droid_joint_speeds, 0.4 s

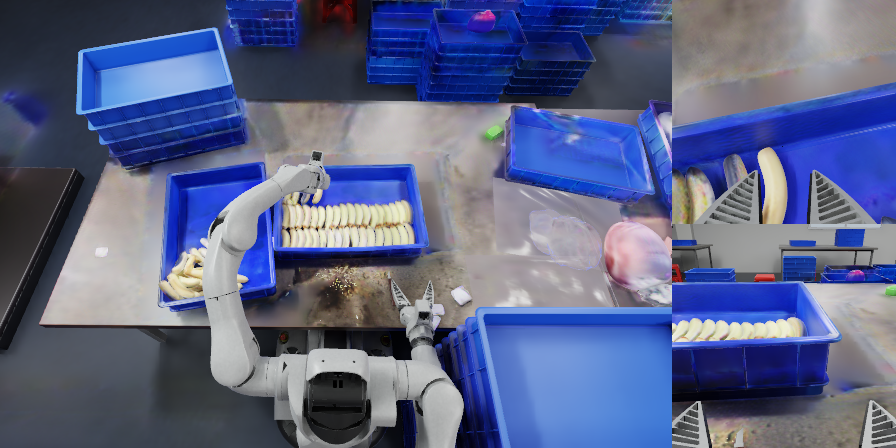R joints -143 4 8 -167 4 -24 6, 357 -260 122, 94 -1 -35, -1 -100 1, 119. L joints -49 15 136 -69 -154 28 28, 767 75 177, 61 -8 -79, -15 -99 -2, 37. Camera -123 16 1330, 51 -1 -86, 2 -100 2

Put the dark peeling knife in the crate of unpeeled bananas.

[-0.19, 0.07, 0.08, -0.02, -0.19, 0.17, 0.25, 0.01, 0.00, 0.00, 0.00, 0.00, 0.00, 0.00, 0.00, 0.68]
